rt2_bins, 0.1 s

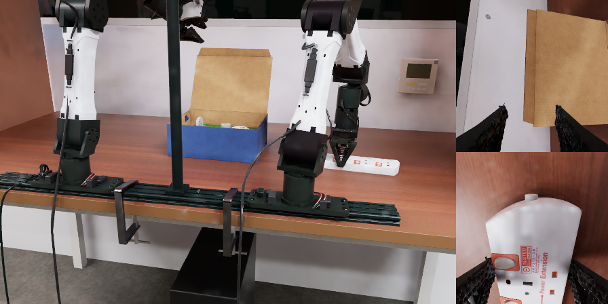R 301 -354 24, -1 2 -100, 99 -10 -1, 66. L 472 82 340, 63 -59 -51, -61 2 -79, 45. Camera -749 -257 367, 93 19 -31, 20 -98 1

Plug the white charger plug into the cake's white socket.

0 128 128 128 129 128 127 0 128 128 128 128 128 128 124
